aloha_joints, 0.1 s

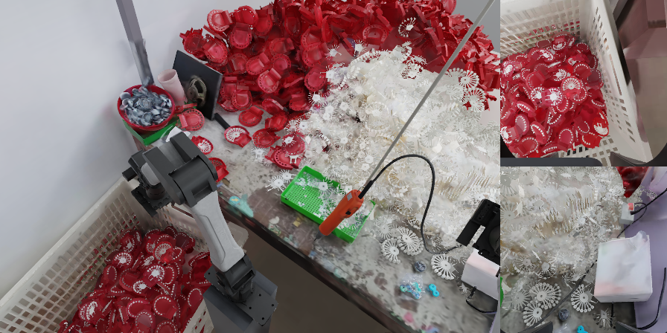R joints 1 74 71 -41 -1 -1, 340 -196 658, 72 2 -69, 3 -100 0, 74. L joints 81 115 62 -15 0 -4, 60 570 388, 5 36 -93, 100 -8 2, 60. Camera -202 7 1302, 49 39 -78, 62 -78 0
[1.414, 2.011, 1.076, -0.264, -0.008, -0.074, 0.82, 0.013, 1.284, 1.245, -0.718, -0.013, -0.016, 1.00]

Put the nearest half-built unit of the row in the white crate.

[1.292, 1.763, 1.099, -0.514, -0.069, -0.202, 0.81, 0.013, 1.284, 1.245, -0.718, -0.013, -0.016, 1.00]
